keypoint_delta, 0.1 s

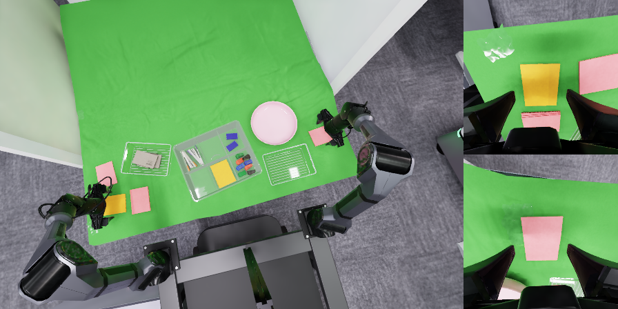R 406 852 289, 0 100 1, 34 1 -94, 95. L -493 849 -17, -1 100 0, -16 0 99, 94. Camera 884, 0 97 22, 100 0 0

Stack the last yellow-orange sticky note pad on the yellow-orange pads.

R500500500498500504502500496 L502505501499501504500501495
